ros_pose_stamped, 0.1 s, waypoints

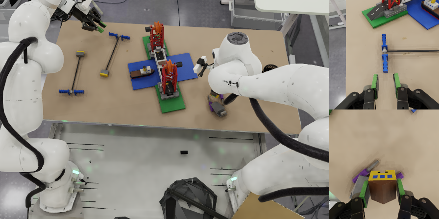R 373 -260 65, 1 0 -100, 89 -46 1, 45. L 717 304 58, -16 -75 -64, -98 21 0, 27. Camera -224 -27 1051, 44 0 -90, 4 -100 2
right_pose: {position: {x: 0.3727, y: -0.2604, z: 0.0654}, orientation: {x: 0.854, y: 0.521, z: 0.002, w: 0.003}}
right_gripper: {position: 0.0451}
left_pose: {position: {x: 0.7173, y: 0.3040, z: 0.0580}, orientation: {x: 0.571, y: -0.704, z: 0.266, w: 0.328}}
left_gripper: {position: 0.0267}

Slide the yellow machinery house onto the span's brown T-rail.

right_pose: {position: {x: 0.4214, y: -0.2342, z: 0.1125}, orientation: {x: 0.790, y: 0.613, z: -0.003, w: 0.004}}
right_gripper: {position: 0.0046}
left_pose: {position: {x: 0.7175, y: 0.3043, z: 0.0576}, orientation: {x: 0.570, y: -0.705, z: 0.266, w: 0.328}}
left_gripper: {position: 0.0268}
